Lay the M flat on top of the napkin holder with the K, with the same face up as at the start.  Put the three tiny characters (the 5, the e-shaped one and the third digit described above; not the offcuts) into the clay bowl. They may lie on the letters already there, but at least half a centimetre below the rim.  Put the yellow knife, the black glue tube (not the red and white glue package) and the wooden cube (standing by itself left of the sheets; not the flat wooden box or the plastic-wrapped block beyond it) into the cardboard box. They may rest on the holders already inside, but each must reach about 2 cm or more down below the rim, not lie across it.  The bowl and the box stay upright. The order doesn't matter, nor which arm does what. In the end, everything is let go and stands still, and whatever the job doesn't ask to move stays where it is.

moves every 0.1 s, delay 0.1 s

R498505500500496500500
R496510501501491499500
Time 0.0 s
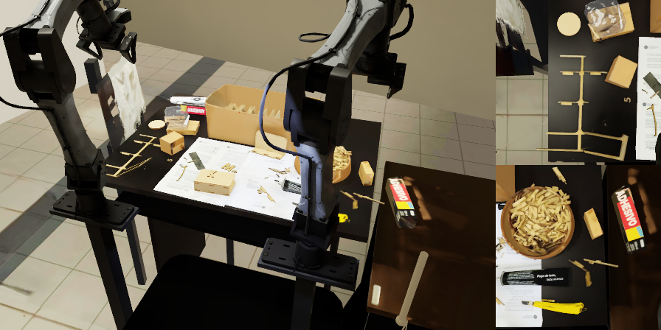C535 R568602469516589542594499467098 L413602522512589543596501470098

R492518501502484499493
R487520502503477498493
R485520504505473498492
R484520506506471497495
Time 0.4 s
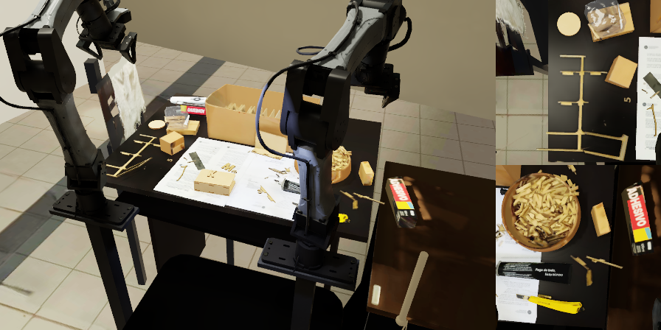C535 R566609469510590542598499479091 L413602522512589543596501470098

R484521507506469497493
R484522507507469497495
R484521507507468498493
R483521507507468498495
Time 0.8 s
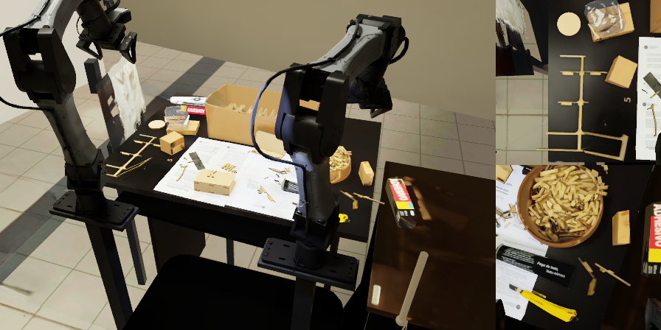C535 R562618470500589545600498505082 L413602522512589543596501470098

R482520507507468498493
R482522506507468498495
R482523505507468498493
R482524505507468499495
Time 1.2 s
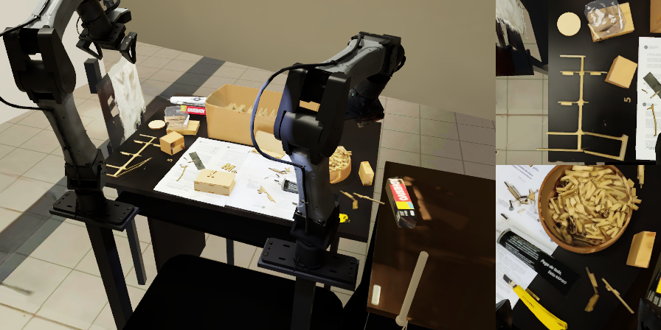C535 R559626471489588546594495533074 L413602522512589543596501470098

R482524505506468499493
R482525504505468500495
R481526503505468500493
R481526502505469501495
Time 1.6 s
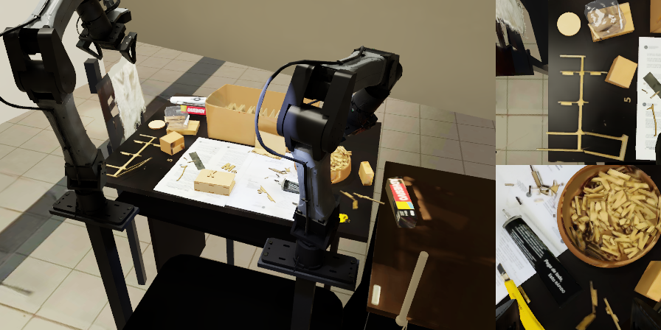C535 R556635472478587544581491558065 L413602522512589543596501470098

R480526502505469501493
R479526502505468501495
R478525502505468501493
R478524500505468501500
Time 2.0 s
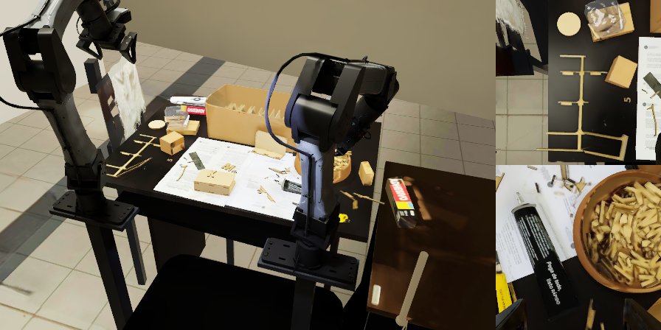C535 R553644473468587539562488578056 L413602522512589543596501470098

R482516499504477502500
R483514498503479503500
R484512498503481503500
R484511497501484504500
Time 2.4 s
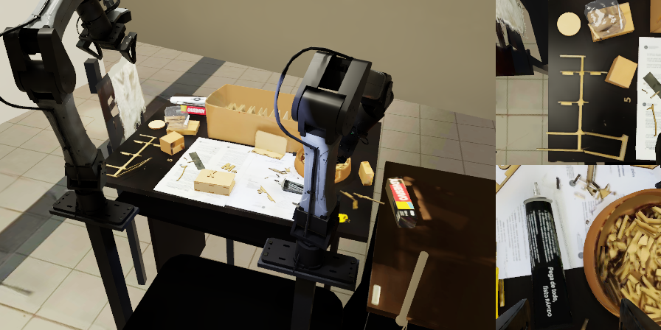C535 R550650475463587533543484589053 L413602522512589543596501470098

R485511496500489504500
R486510495500493505500
R486510495499496505500
R486510495499497505500
